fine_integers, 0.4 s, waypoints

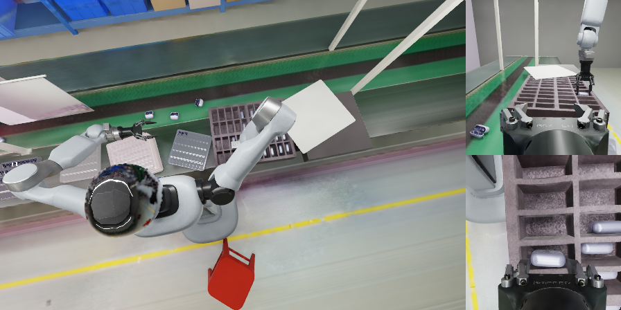R 217 -382 61, 0 4 -100, 99 -10 -1, 59. L 420 103 249, 1 -98 -19, -100 -1 1, 80. Camera -56 -256 1221, 24 -5 -97, -19 -98 0
21732,-38212,6126,-23104,-20848,-314,5857,41987,10277,24871,13560,-13408,11127,7979

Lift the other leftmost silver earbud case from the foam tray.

21894,-38374,12964,-22622,-20494,-1279,4834,42001,10268,24888,13561,-13404,11121,8040
